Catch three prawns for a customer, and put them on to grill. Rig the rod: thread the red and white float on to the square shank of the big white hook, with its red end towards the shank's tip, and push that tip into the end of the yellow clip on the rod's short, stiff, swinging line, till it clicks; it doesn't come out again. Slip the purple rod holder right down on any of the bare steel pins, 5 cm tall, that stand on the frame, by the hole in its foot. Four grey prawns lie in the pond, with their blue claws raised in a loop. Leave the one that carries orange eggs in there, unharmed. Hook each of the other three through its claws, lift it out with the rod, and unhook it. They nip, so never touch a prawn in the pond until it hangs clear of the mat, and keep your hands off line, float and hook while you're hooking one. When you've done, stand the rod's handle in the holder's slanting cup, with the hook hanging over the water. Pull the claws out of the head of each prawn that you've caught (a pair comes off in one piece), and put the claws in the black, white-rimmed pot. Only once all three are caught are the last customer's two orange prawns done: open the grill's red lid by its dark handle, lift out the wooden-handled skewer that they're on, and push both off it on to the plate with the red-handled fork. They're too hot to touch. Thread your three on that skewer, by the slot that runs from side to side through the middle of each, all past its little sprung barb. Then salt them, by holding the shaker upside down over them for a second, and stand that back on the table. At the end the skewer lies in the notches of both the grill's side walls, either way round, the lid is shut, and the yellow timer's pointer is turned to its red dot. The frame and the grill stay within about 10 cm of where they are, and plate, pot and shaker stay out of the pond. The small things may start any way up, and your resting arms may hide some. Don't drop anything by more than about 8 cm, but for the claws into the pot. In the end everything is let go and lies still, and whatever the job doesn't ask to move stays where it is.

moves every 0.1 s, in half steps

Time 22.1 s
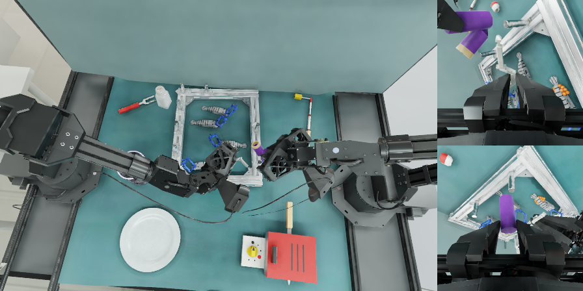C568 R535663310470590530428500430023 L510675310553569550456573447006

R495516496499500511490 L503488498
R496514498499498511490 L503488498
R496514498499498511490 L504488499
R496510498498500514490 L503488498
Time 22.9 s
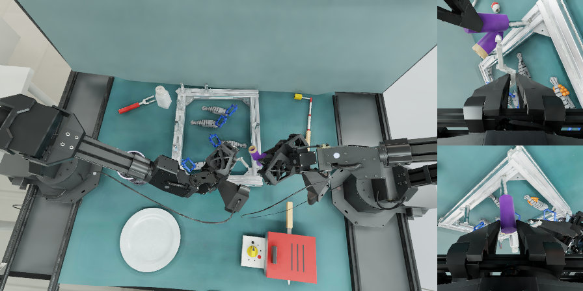C568 R533667308461588528430492429023 L511674310553568550457573447006

R502496506 L503488500
R502496506 L503490500
R502496506 L502490499
R501496504 L502488499
R502496506 L502488499
R500496507 L502490499
R502496506 L502490499
R502496506 L502490499
R502498506 L502490499
R502498506 L503492500
R502498506 L503492500
R502496506 L501494502
R502496506 L501494502
R502496506 L503496500
R501496504 L501494502
R501496504
R502496506 L501494502
R502496506 L501494502
R502496506 L501494502
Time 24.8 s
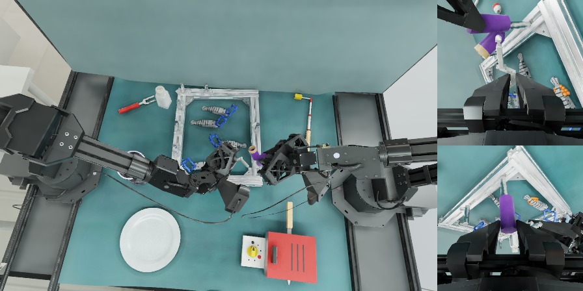C568 R533667308461588528430492429023 L511674310554568550457573447006

R502496506 L502496499
R502496506
R502496506
R502496506
R502496509503502500490
R501496512504500499490
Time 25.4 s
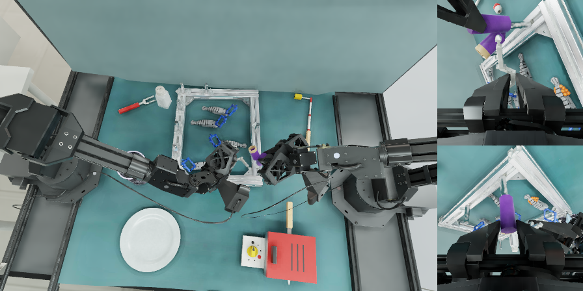C568 R533667309461588529430492429023 L511673309554568550457573447006

R500496510
R499496508
R500498507
R500498507
R500498507
R502500506
R500498507
R500498507
R500496507
R500496507
R500496507
R500498507
R500498507
R500496507
R500496507
R500496507
R499502508502502499490
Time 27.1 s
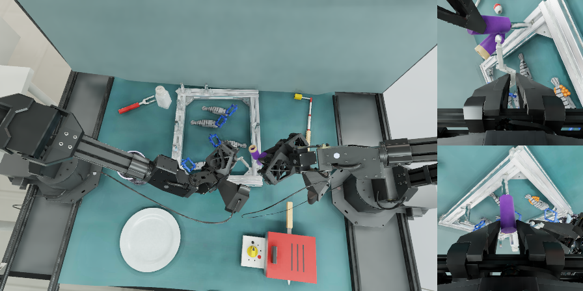C568 R533667309461587529431493428023 L511673309554568550457573447006

R500510510
R500512507502500496490
R504510505
R501508504
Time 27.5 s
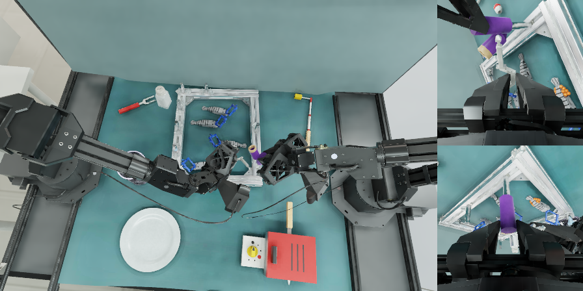C568 R533668309463588530431495428023 L511673309554568550457573447006

R497508502499502498490
R496506505500500500490
R499504508503498498490
R500504507502500499490
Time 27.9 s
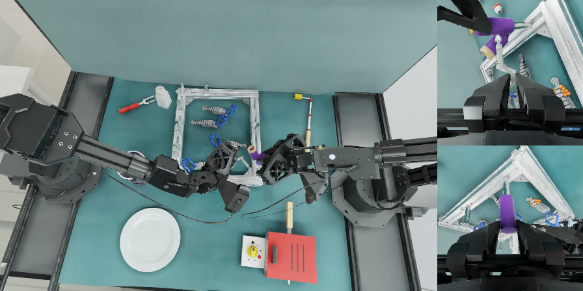C568 R533669309463588530431495428023 L511673309554568550457573447006

R504506505499502498490
R502510503499502496490
R501516504
R499512506
